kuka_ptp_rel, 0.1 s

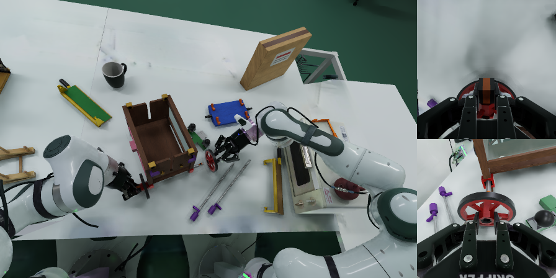R joints -63 57 72 -118 -1 113 -91, 452 -179 54, -48 70 -53, 88 39 -28, 27. L joints -10 -15 -25 -155 -52 138 -107, 323 121 54, -9 -43 -90, 88 39 -28, 23. Camera 150 11 868, 43 -18 -89, -2 -98 19

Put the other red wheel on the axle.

R: PTP_REL {A1 0.02, A2 0.04, A3 0.01, A4 0.03, A5 -0.04, A6 -0.02, A7 0.05}
R: GRIP(0.0)
L: GRIP(0.4)
